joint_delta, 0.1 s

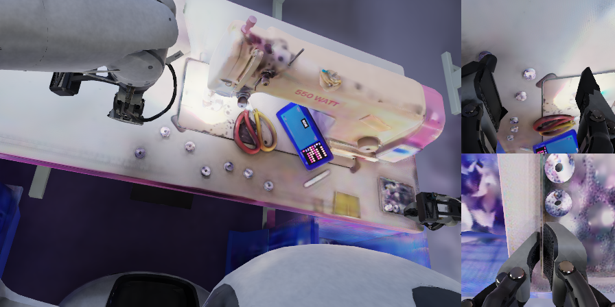R joints -154 24 106 -60 -82 -41 -43, 325 -543 16, -1 32 -95, 100 0 -1, 2. L joints -13 -39 26 -105 -151 28 53, 411 219 100, 14 -5 -99, 99 0 14, 66. Camera 81 235 717, 38 -32 -87, 8 -92 37

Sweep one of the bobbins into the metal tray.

R536489490485486485502498 L500500500500500500500499
